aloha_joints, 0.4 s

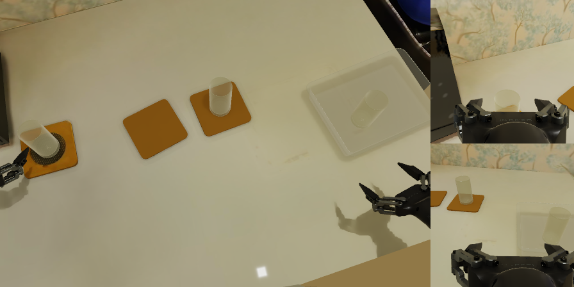R joints -117 71 70 136 25 -28 -30, 308 -330 180, 80 21 -56, 27 -96 2, 103. L joints 60 -56 -64 -88 -5 31 59, 540 488 181, 83 -30 -47, -34 -94 -1, 89. Camera 128 82 976, 38 -8 -92, -20 -98 0
[1.051, -0.979, -1.112, -1.530, -0.086, 0.545, 1.036, 0.86, -2.035, 1.240, 1.223, 2.371, 0.439, -0.493, -0.530, 1.00]

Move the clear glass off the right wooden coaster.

[1.052, -0.979, -1.112, -1.530, -0.087, 0.545, 1.038, 0.87, -1.997, 1.231, 1.190, 2.351, 0.434, -0.497, -0.528, 1.00]
